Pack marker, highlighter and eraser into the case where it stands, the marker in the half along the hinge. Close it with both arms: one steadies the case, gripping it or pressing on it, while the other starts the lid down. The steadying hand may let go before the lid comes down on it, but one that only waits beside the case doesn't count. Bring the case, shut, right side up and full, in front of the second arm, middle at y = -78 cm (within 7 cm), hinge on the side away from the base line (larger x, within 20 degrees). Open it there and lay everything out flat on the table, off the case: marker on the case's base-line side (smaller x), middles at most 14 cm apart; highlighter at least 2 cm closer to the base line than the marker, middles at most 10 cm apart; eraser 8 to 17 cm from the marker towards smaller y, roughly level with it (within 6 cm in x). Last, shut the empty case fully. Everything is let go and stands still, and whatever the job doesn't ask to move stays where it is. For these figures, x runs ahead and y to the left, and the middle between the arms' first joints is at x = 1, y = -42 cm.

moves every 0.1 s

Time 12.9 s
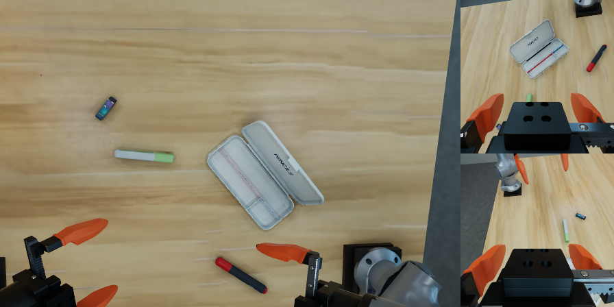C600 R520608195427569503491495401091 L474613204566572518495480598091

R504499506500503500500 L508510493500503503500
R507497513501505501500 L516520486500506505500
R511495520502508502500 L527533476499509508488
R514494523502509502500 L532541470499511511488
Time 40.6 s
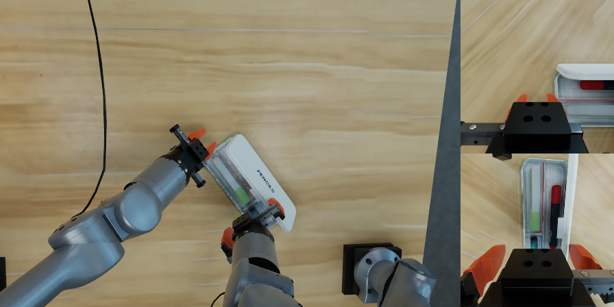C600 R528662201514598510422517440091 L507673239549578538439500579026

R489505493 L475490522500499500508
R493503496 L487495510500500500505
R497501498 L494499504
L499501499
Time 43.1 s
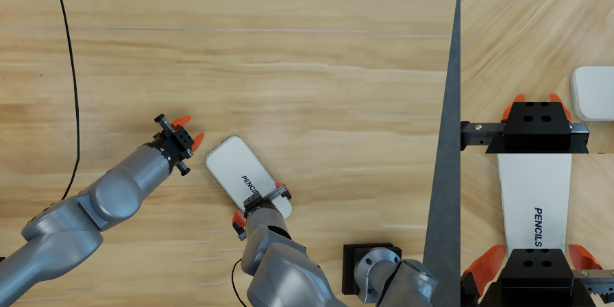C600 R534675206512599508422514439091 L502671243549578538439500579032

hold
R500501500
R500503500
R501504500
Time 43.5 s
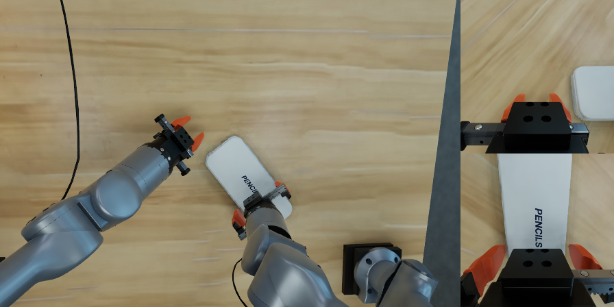C600 R534676207511599508422514439091 L502671243549578538439500579032

R501505500
R501505500
R501505500
R501504500
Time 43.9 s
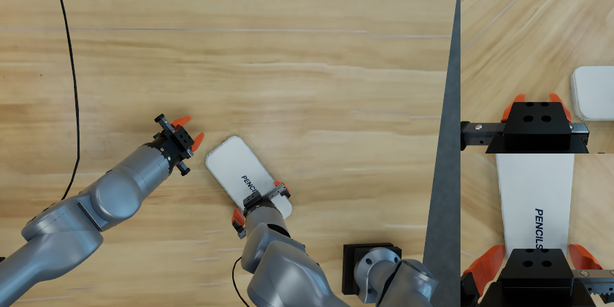C600 R534677207511599508422514440091 L502671243549578538439500579032

R501504500
R501504500
R501503500
R501503500
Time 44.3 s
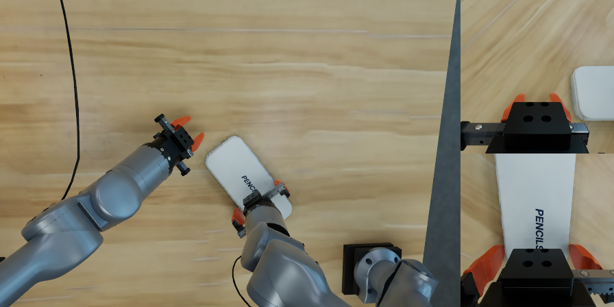C600 R534679207511599508422514440091 L502671243549578538439500579032

R501503500
R501503500
R501503500
R500500500
hold
R500500500
hold
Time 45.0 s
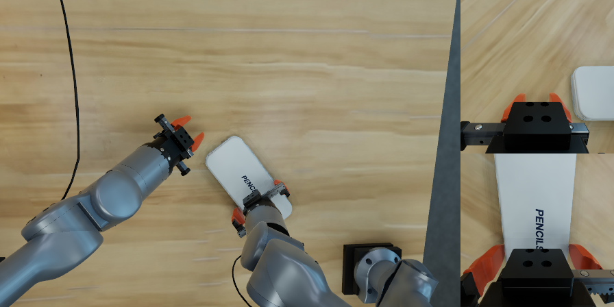C600 R534679207511599508422514440091 L502671243549578538439500579032

R500499500500500500487
R500499500500500500487
R505491502500500500490
R510484505500500500490
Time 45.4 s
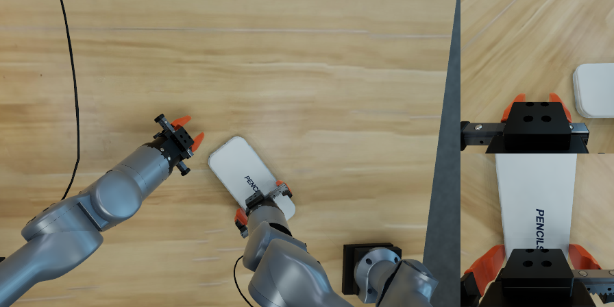C600 R536677207512599508422514439089 L502671243549578538439500579032

R514484510501496501490
R519488513501492501490
R532493517500486501490
R540496522500481501490
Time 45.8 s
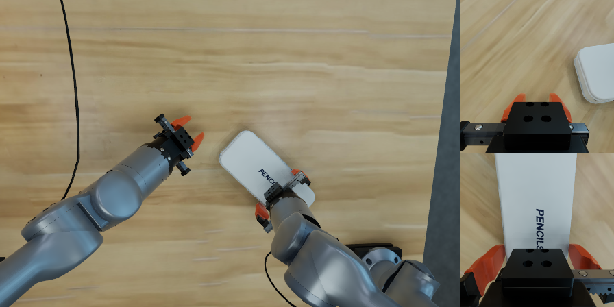C600 R545673213510599510435514426089 L502671243549578538439500579032

R548498525500479500490 L508496499507506498500
R551498528501477500490 L517493498514512497500
R554498529501477501490 L527491496522518495500
R554498528500478501490 L535489496527522494500
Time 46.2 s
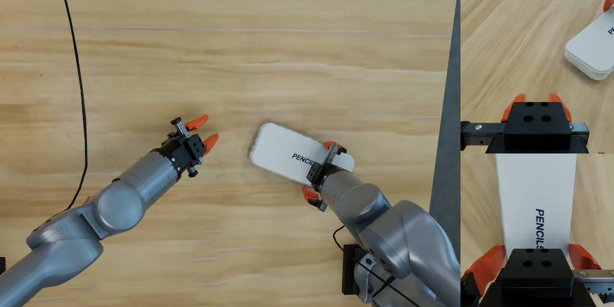C600 R565673225505599513468514406089 L511667243562564545456480588032

R552498527500480500490 L538496493528523494500
R550499526501481500490 L542499493529523494500
R541501521501484501490 L544507493529524495500
R533503516500488501490 L547510493528524494500
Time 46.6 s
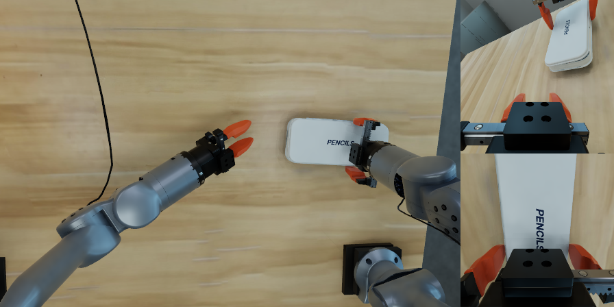C600 R582673235501599514496514401089 L530664241582538542484444581032

R525506512500494500490 L547514495527522494500
R520509511 L547517497527521495500
R515510508 L537515499520516496500
R514512506 L526512501514511497500
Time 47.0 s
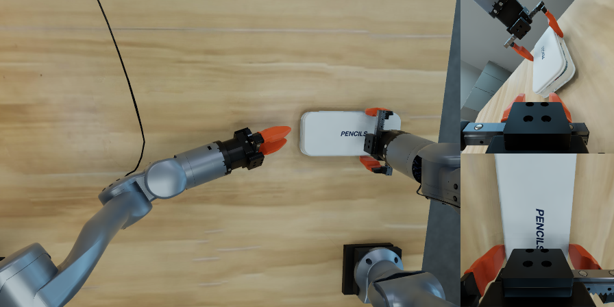C600 R589676239501599514500514401089 L547669240594521527501420559032

R508507503 L513505502507505498500
R503503500 L503503503
L500500503
L500499503
L500499502
L499500502
L499500502
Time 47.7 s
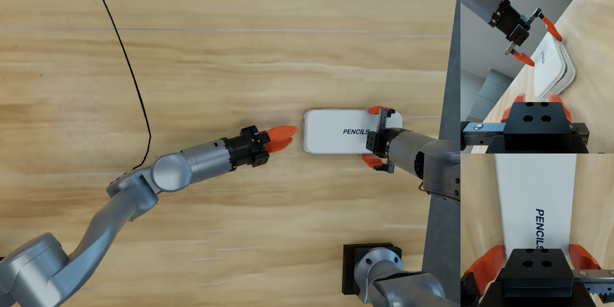C600 R591678240501599514499514401089 L550670240595519525501417556032

hold
hold
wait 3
R500501500
R500502500
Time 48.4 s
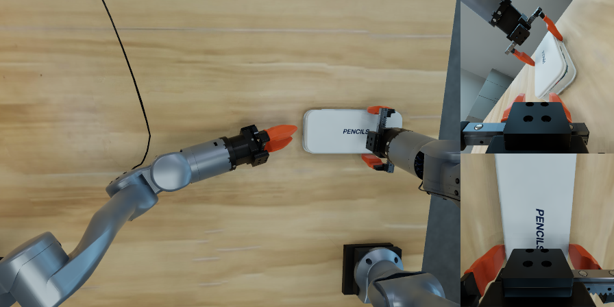C600 R591678240501599514499514401089 L549670240595519526501417556032

R500503500
R500503500
R500503500
R500500500
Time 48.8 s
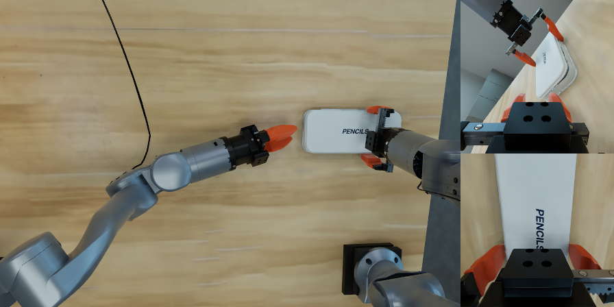C600 R591679240501599514499514401089 L549670240595519526501417556032

hold
R500499500
R500498500
hold
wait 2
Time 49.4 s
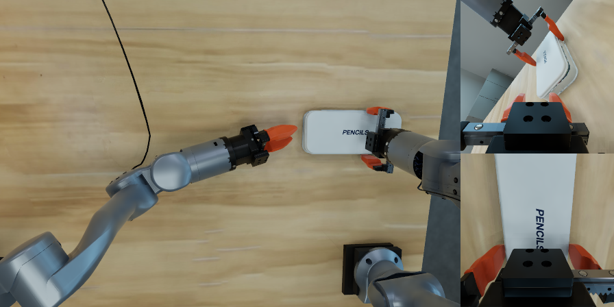C600 R591678240501599514499514401089 L549670240595519526501417556032

R500498501501500500514
R500498501
R500498500497500500500
R500498500493499500500
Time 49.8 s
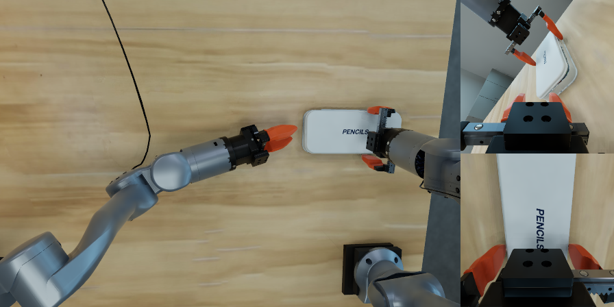C600 R591677240501599511499511401090 L549670240595519526501417556032

R500499501493499501500
R501500501493499501500
R501500500496500500500
hold
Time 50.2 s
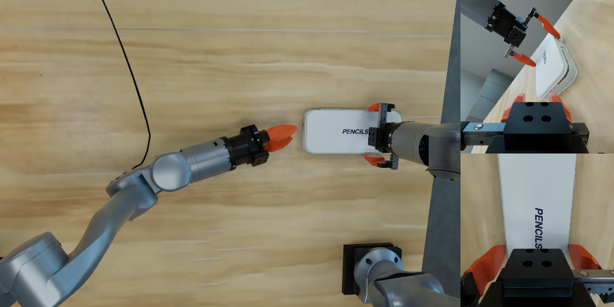C600 R591677240500600504500504400090 L549670240595519526501417556032

R500501499500500500490
R500501498500500500490
R500499499495500500492
R500497499491500500492
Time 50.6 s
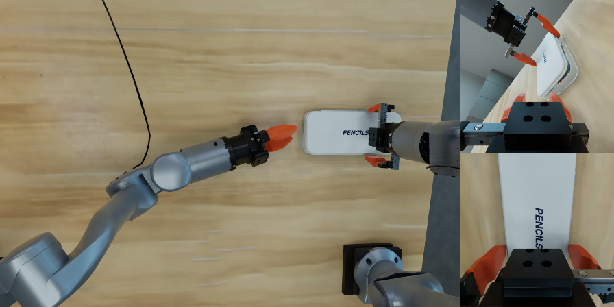C600 R591677239501600499500499400089 L549670240595519526501417556032

R500496502487500501492
R500494503484500501490
R501494506483500501490
R500494506483500501490
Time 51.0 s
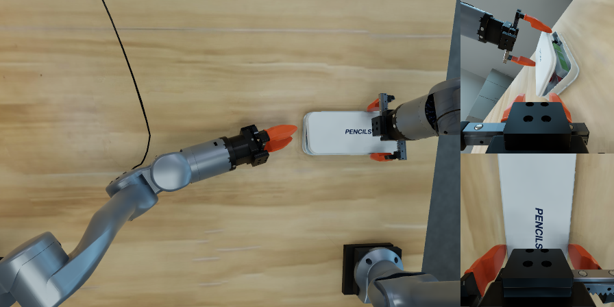C600 R591674240500597476501476403089 L549670240595519526501417556032

R500495506483500501490
R500496506484500501490
R500498505488500500490
R500499504491500500490
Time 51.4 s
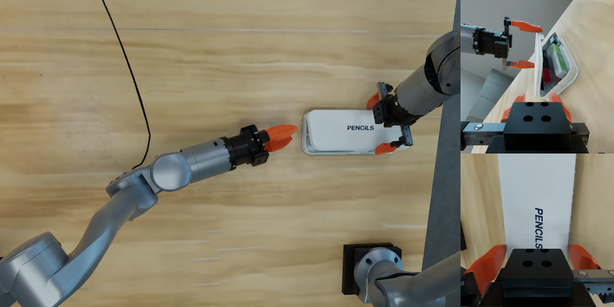C600 R591672241500590456501456410089 L549670240595519526501417556032

R500500502495500500490
hold
hold
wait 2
L510500498501499500500
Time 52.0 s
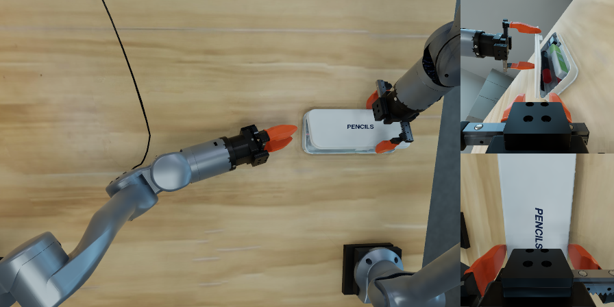C600 R591672242501589454501454411089 L550670241595519526501417556032

L519501496
L523500492501500500500
L521500494
L519500495
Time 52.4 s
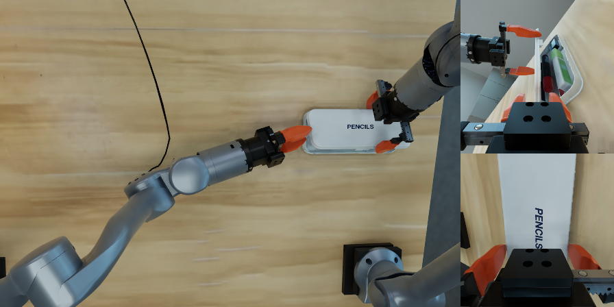C600 R591672242501589454501454411089 L558670240594519528500417555032

L517500496
L510500497
L504499497
L502500498501500500474
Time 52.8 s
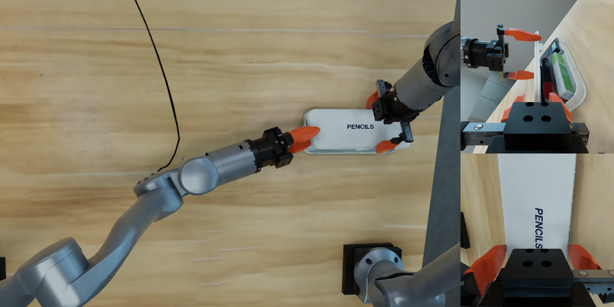C600 R591672242501589454501454411089 L561670240594518528500416555027

L503500498501500500474
L503500498500500500486
L502500498
L501500498
